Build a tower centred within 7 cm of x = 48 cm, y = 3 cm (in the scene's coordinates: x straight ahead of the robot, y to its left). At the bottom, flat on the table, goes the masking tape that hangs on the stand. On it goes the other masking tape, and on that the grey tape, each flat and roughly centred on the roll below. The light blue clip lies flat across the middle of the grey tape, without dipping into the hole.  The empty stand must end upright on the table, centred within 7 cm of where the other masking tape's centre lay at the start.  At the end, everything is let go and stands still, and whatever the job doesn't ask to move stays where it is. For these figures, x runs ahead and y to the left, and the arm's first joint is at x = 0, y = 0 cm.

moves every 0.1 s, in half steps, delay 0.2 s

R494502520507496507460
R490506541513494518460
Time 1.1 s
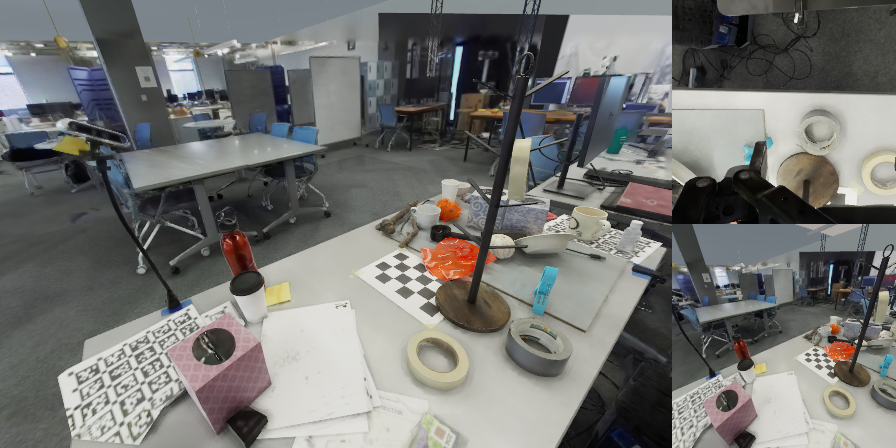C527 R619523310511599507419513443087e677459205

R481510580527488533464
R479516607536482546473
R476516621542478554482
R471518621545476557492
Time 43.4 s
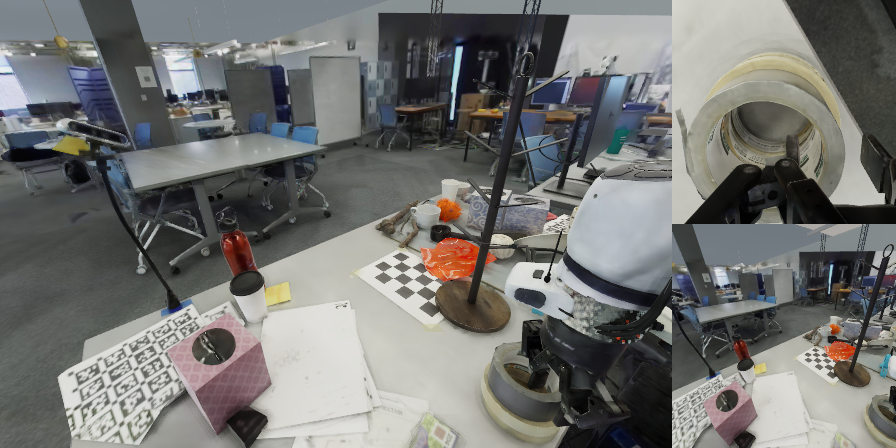C527 R573608306501600499506499400048e632457254

R598352576495492538500
R622364584494490544500
R628376586493488546500
R611386593493486554500
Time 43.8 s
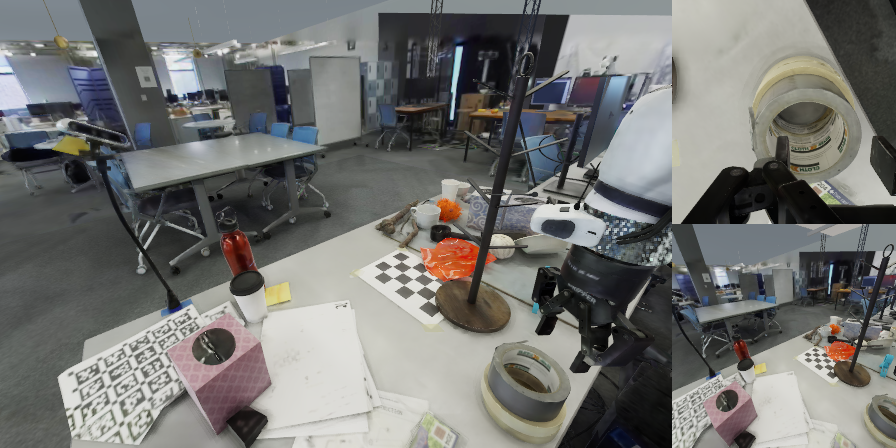C527 R580590317489599497507497400060e645453248

R593392602493484558500
R561404629492482564500
R537416651491482566500
R505442676491480569500
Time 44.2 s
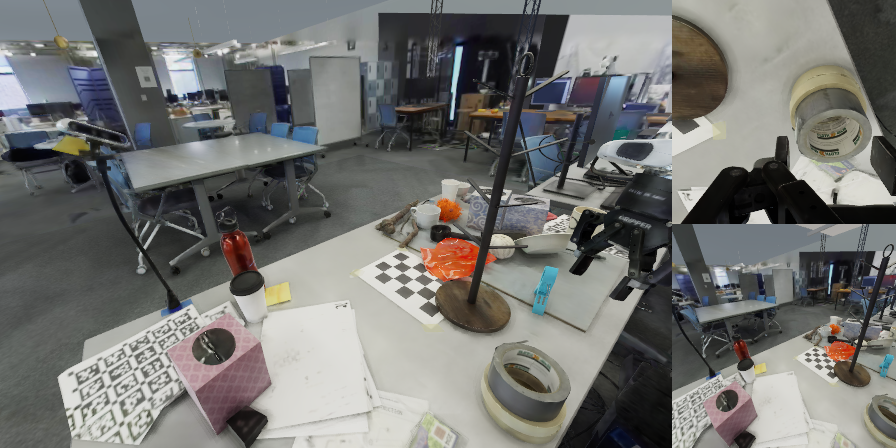C527 R598574332463592491513495401060e658452244

R481470695490480567500
R465500702492478564500
R454522704492476559500
R460536668492478545500
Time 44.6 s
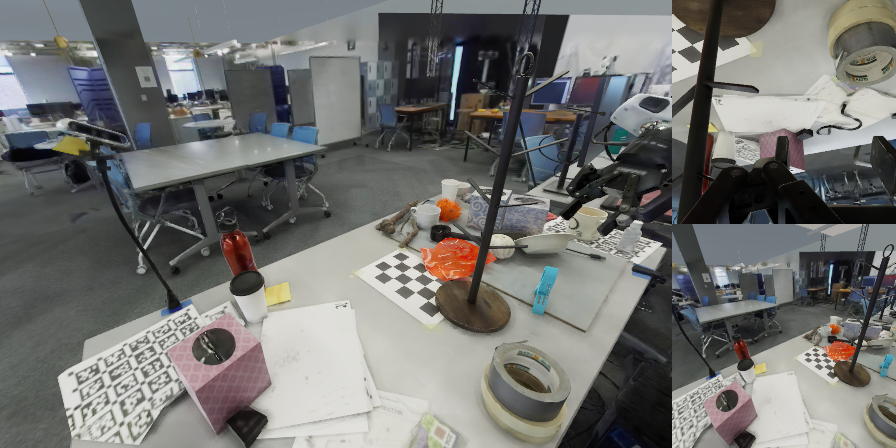C527 R601559353430570484520497402060e652455258

R467538630493480535500
R479528581495484519500
R486510546499490510500
R491496524501494502500
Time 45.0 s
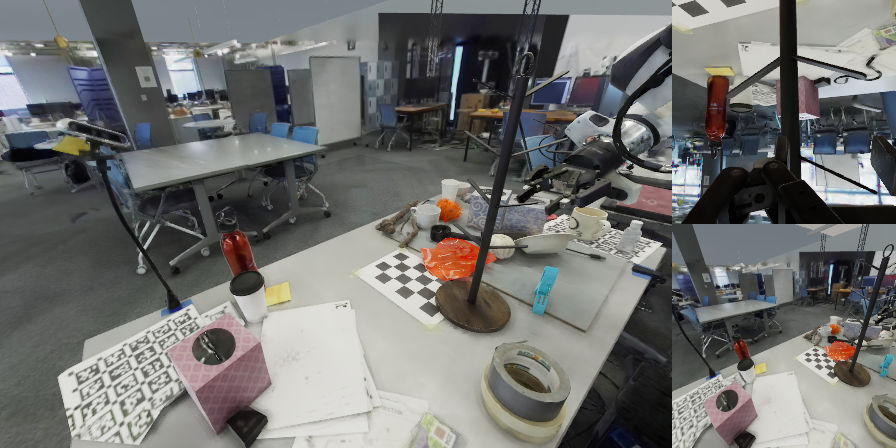C527 R596562375417550476528499404060e640471285

R494486513
R495486508
R498492504
R498496501
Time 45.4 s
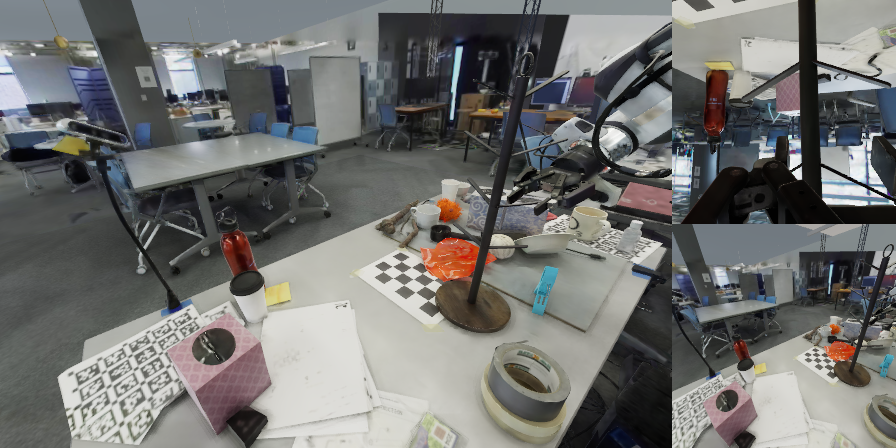C527 R595563379416548473530500405060e639476292

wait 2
R486506497
R474516492
R448532485
R429548480
